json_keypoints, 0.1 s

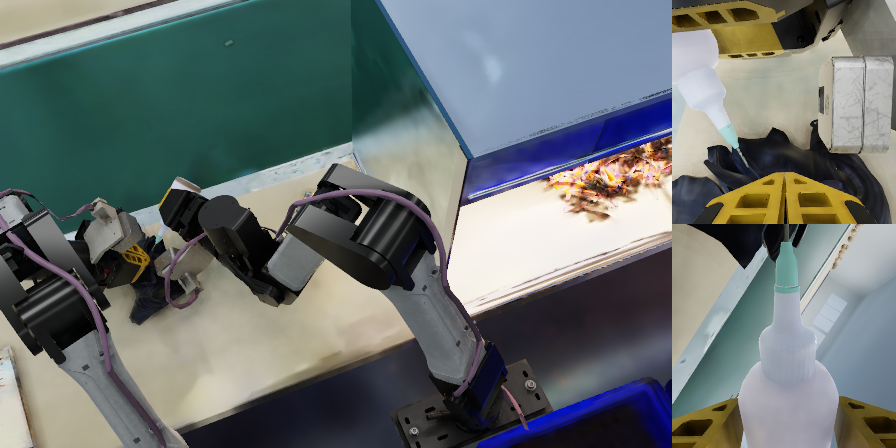R 434 87 75, 89 34 -30, 6 57 82, 44. L 377 171 48, -1 -82 -58, -100 -3 5, 0. Camera -239 105 1075, 48 -19 -86, -37 -93 0
{"right": {"points": [326.7, 46.3, 110.4, 431.8, 69.1, 48.5, 435.4, 105.4, 100.5]}, "left": {"points": [377.4, 269.5, 117.7, 366.7, 171.2, 49.0, 386.6, 171.7, 48.0]}}

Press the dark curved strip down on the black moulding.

{"right": {"points": [317.2, 48.7, 117.7, 421.4, 77.2, 59.0, 423.9, 107.8, 102.8]}, "left": {"points": [378.5, 269.8, 114.2, 366.7, 174.1, 42.1, 386.7, 174.4, 41.1]}}
